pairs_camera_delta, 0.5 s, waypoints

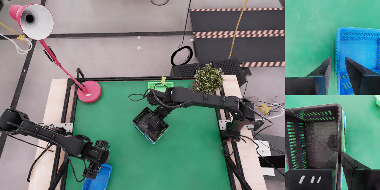R 78 108 848, -27 45 86, 67 -56 50, 5. L -207 347 846, 23 65 73, -23 76 -61, 23. Camera 967, -1 -38 -92

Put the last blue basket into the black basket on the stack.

R: position x=+1 y=-1 z=-3 rotation rx=+0.0 ry=+0.1 rz=-0.1 grip=+23 | L: position x=+0 y=-2 z=-6 grip=-23
